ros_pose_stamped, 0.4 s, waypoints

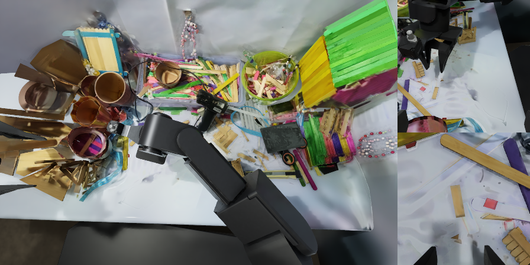R 415 44 75, 8 23 -97, 99 -10 6, 33. L 317 230 219, 12 -93 -35, -99 -13 0, 86. Camera 314 -85 603, 27 3 -96, 15 -99 1
right_pose: {position: {x: 0.4146, y: 0.0438, z: 0.0746}, orientation: {x: -0.732, y: -0.670, z: -0.109, w: 0.060}}
right_gripper: {position: 0.0333}
left_pose: {position: {x: 0.3174, y: 0.2297, z: 0.2194}, orientation: {x: 0.618, y: -0.542, z: 0.429, w: 0.374}}
left_gripper: {position: 0.0856}

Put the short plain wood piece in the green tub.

right_pose: {position: {x: 0.4166, y: 0.0612, z: 0.0389}, orientation: {x: -0.710, y: -0.699, z: -0.060, w: 0.062}}
right_gripper: {position: 0.0340}
left_pose: {position: {x: 0.3198, y: 0.2292, z: 0.2187}, orientation: {x: 0.620, y: -0.538, z: 0.431, w: 0.375}}
left_gripper: {position: 0.0857}
